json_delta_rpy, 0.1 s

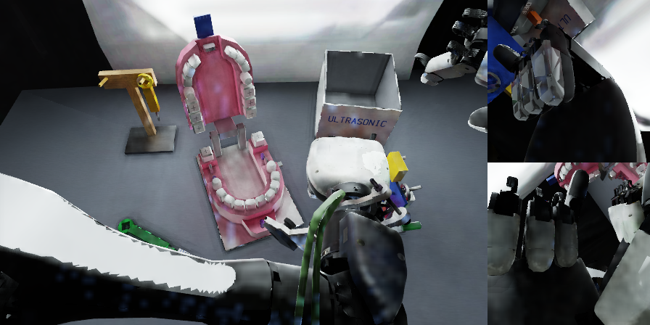R 452 -203 229, 21 35 -91, -56 -72 -41, 54, tips 38 112 71, 39 33 79, 25 72 4, 39 72 -9, 54 69 -26. L 401 -113 73, 13 -71 -69, 97 -6 25, 28, tips 31 -96 69, 31 -44 70, 17 -69 6, 32 -69 -7, 46 -70 -20. Camera 180 42 485, 59 3 -81, -1 -100 -5

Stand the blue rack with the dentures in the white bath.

{"right": {"position": {"x": -0.3, "y": 0.5, "z": -0.9}, "rotation": {"roll": -1.1, "pitch": -1.5, "yaw": 1.1}, "grip": 0.52}, "left": {"position": {"x": 0.3, "y": 9.8, "z": 2.6}, "rotation": {"roll": 0.9, "pitch": -0.5, "yaw": -1.3}, "grip": 0.35}}
